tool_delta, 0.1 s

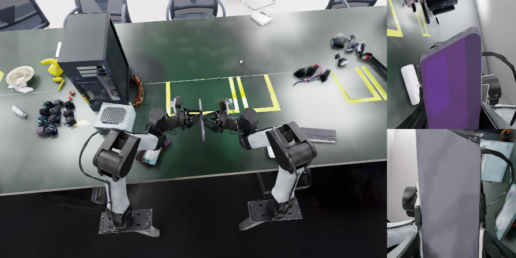R 32 753 484, -99 -4 17, -1 98 19, 53. L 11 749 506, 95 -4 30, 3 -97 -23, 44. Camera 946, -1 86 50, 100 2 0

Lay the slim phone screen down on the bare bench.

R500500500500500500458 L500500500500500500456
